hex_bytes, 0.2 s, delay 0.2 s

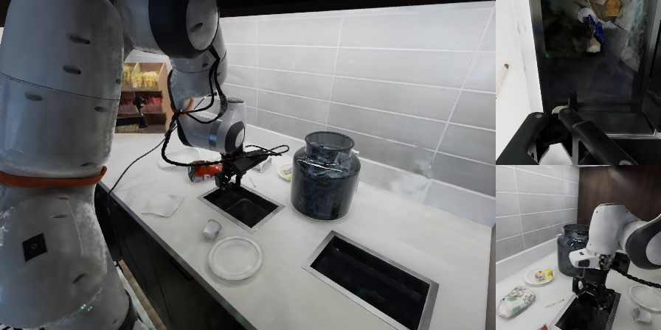R -69 520 761, -7 99 12, -70 4 -72, 67. Camera 570, -1 49 87, 100 1 0

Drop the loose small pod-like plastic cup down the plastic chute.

8E09D36AA84E81F70C338
